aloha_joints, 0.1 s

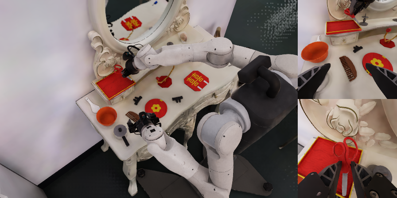R joints -8 -105 1 -39 117 35 -43, 600 194 284, 56 26 -78, 34 -94 -8, 21. L joints 118 -80 -123 -134 5 50 -50, 352 294 250, 77 -24 -59, -28 -96 2, 82. Camera -124 614 1357, 41 -33 -85, -63 -77 0
[2.051, -1.392, -2.146, -2.340, 0.079, 0.875, -0.877, 1.00, -0.146, -1.825, 0.022, -0.685, 2.035, 0.612, -0.749, 0.25]

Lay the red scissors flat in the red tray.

[2.051, -1.392, -2.146, -2.340, 0.079, 0.875, -0.877, 1.00, -0.157, -1.825, 0.015, -0.680, 2.028, 0.606, -0.739, 0.00]
